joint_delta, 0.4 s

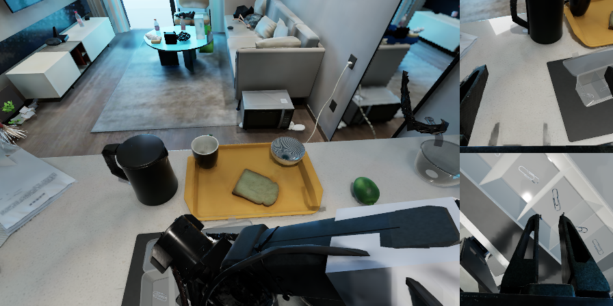R joints 61 133 -93 20 -15 -1, 256 89 109, 18 27 -95, 82 -57 -1, 16. L joints 0 1 0 -4 -4 7, 148 322 285, 96 -8 -26, -10 -99 -8, 101. Camera 170 37 573, 68 -1 -74, 0 -100 0

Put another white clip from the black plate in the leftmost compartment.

R388370710461511583499 L499498500506500500500
